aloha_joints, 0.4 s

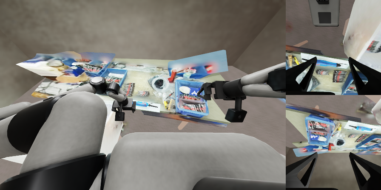R joints 49 77 110 -142 18 -67 -87, 320 -244 358, 56 3 -83, -1 100 2, 89. L joints -10 75 -15 -142 -27 -48 -87, 342 167 176, -1 -3 -100, 1 100 -3, 90. Torso joints 640. Base. Camera 63 60 621, 69 0 -72, 0 -100 0
[-0.167, 1.317, -0.260, -2.485, -0.469, -0.840, -1.511, 1.00, 0.862, 1.339, 1.923, -2.483, 0.319, -1.176, -1.517, 0.99, 0.640, 0.000, 0.000, 0.000]

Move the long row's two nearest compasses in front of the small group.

[-0.168, 1.317, -0.260, -2.485, -0.468, -0.840, -1.511, 0.99, 0.862, 1.339, 1.923, -2.483, 0.319, -1.176, -1.517, 0.99, 0.640, 0.019, -0.002, 0.000]
